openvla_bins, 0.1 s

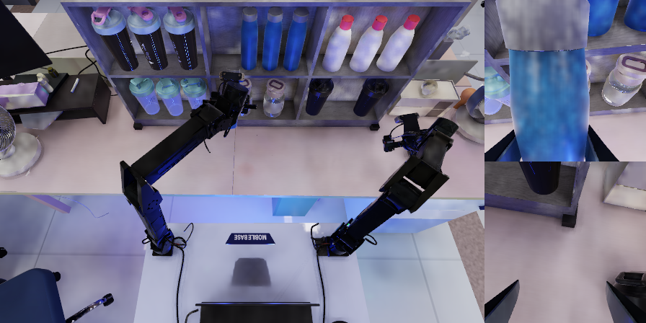R 589 -85 975, 0 -20 98, 99 -16 -4, 86. L -37 -216 864, 3 -51 86, 100 9 2, 51. Camera 952, -1 -47 -88

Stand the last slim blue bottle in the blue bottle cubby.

138 133 126 119 130 128 255 127 121 122 137 129 126 32
